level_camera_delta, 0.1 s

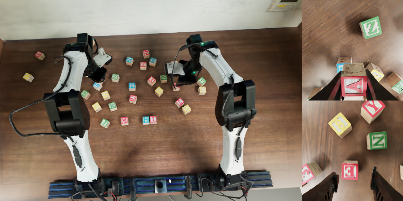R 113 836 423, -40 92 -5, -8 2 100, 49. L -241 825 429, 6 99 9, 87 -1 -50, 30. Camera 908, -1 93 36, 100 1 0

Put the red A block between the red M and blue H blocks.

R498466511509499498501 L525477473505518500484
